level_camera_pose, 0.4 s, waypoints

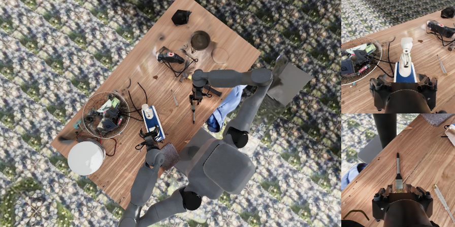R 181 1435 213, 1 91 -42, -100 1 -1, 35. L -149 1295 51, -21 75 63, 94 -1 33, 88. Camera 1487, 0 99 10, 100 0 0
R545859303501591458400501499035 L463824263479575563594499533088

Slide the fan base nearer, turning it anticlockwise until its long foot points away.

R545853306500591458400500500036 L466824271480577561595499531088
